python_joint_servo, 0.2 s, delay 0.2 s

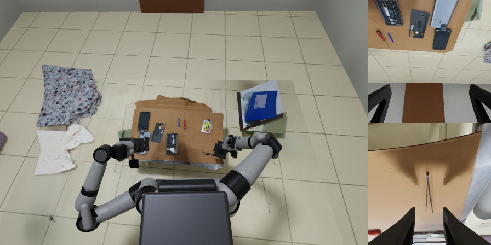R joints -84 40 -128 -89 -123 4 15, 316 -175 45, 9 41 -91, -97 22 0, 32. L joints 50 78 113 -142 16 -66 -85, 281 247 327, 58 0 -81, -1 100 0, 89. Camera -118 -5 1226, 49 2 -87, -1 -100 -2
right.servo_j([-1.470, 0.697, -2.239, -1.549, -2.144, 0.078, 0.262])
right.gripper.move(0.032)
left.servo_j([0.881, 1.364, 1.970, -2.473, 0.279, -1.159, -1.488])
left.gripper.move(0.089)

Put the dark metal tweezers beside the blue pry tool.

right.servo_j([-1.423, 0.674, -2.236, -1.507, -2.161, 0.098, 0.247])
right.gripper.move(0.030)
